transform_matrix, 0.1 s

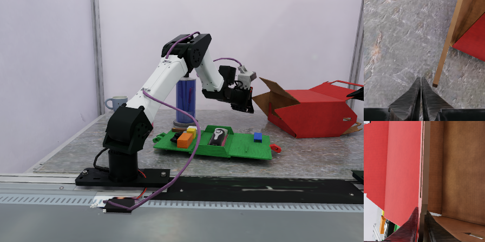R 388 -382 140, 70 68 -22, 8 -38 -92, 2. L 546 -85 50, 58 -77 -26, -80 -60 0, 0. Camera -551 157 300, 96 4 -26, 4 -100 0
right matrix: 0.712 0.077 0.698 0.388 -0.628 -0.377 0.681 -0.382 0.316 -0.923 -0.220 0.140; gripper: 0.002
left matrix: 0.159 -0.799 0.579 0.546 -0.206 -0.601 -0.772 -0.085 0.966 0.003 -0.260 0.050; gripper: 0.000

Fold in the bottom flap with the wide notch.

right matrix: 0.712 0.077 0.698 0.388 -0.627 -0.377 0.681 -0.382 0.316 -0.923 -0.220 0.140; gripper: 0.000
left matrix: 0.088 -0.804 0.588 0.527 -0.122 -0.594 -0.795 -0.101 0.989 -0.002 -0.150 0.086
